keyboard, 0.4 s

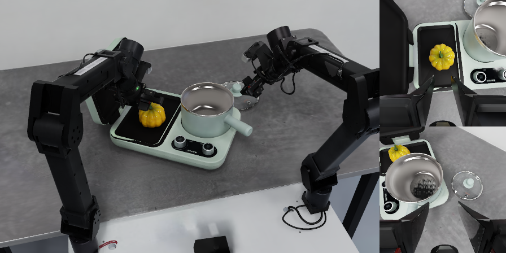R 171 781 1012, -47 78 40, 62 -3 79, 55. L -139 801 948, 18 89 43, 92 1 -40, 32. Camera 963, 0 68 73, 100 0 0

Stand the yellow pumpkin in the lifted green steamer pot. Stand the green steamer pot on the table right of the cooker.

R> a13 f3 s43 i1 e2 j3 L> x1
